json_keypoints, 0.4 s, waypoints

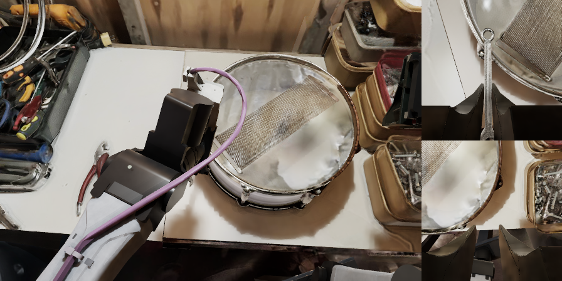R 237 -374 308, 42 -16 -89, -40 -92 -3, 26. L 326 -50 200, 57 -39 -73, -57 -82 0, 8. Camera 105 -12 703, 41 -12 -90, -29 -96 0
{"right": {"points": [186.1, -355.5, 414.9, 246.2, -352.9, 308.6, 227.8, -395.3, 307.2]}, "left": {"points": [258.0, -3.5, 287.2, 317.7, -62.0, 199.9, 334.0, -38.6, 200.0]}}

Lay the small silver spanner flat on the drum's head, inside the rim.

{"right": {"points": [186.1, -355.8, 414.9, 246.3, -353.0, 308.6, 227.9, -395.6, 307.2]}, "left": {"points": [294.3, -122.2, 286.1, 341.5, -193.5, 201.3, 356.8, -180.6, 201.3]}}
